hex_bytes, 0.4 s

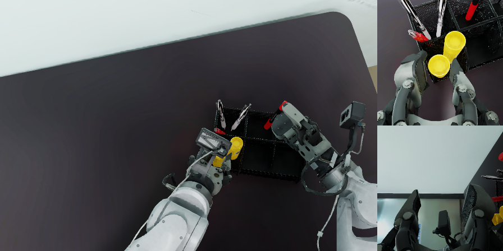R 192 914 296, -61 0 79, 0 100 0, 64. L 72 1053 243, 38 58 72, 89 0 -46, 31. Camera 1164, 0 96 28, 100 0 0

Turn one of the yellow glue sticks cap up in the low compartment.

80080080080080080078B94C81471F81D7FD7D8FFF
